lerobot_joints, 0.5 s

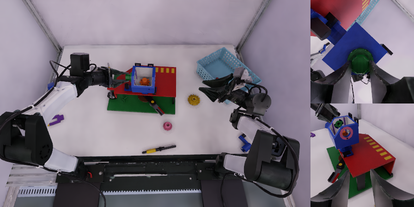R joints -17 76 25 78 -75 26, 299 -224 251, 50 85 13, 86 -51 1, 33. L joints -8 91 61 -12 42 -94, 373 108 213, 45 -75 -48, 69 -5 73, 26. Camera -89 -10 837, 47 -2 -88, -2 -100 1
{"right_j1.pos": -17.3, "right_j2.pos": 75.9, "right_j3.pos": 25.2, "right_j4.pos": 78.0, "right_j5.pos": -75.2, "right_j6.pos": 26.3, "right_grip.pos": 38, "left_j1.pos": -8.4, "left_j2.pos": 91.0, "left_j3.pos": 61.4, "left_j4.pos": -11.9, "left_j5.pos": 42.3, "left_j6.pos": -94.0, "left_grip.pos": 30}

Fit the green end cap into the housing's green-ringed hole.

{"right_j1.pos": -17.3, "right_j2.pos": 75.9, "right_j3.pos": 25.2, "right_j4.pos": 78.0, "right_j5.pos": -75.2, "right_j6.pos": 26.3, "right_grip.pos": 38, "left_j1.pos": -8.6, "left_j2.pos": 88.2, "left_j3.pos": 48.8, "left_j4.pos": 15.3, "left_j5.pos": 41.6, "left_j6.pos": -91.0, "left_grip.pos": 0}
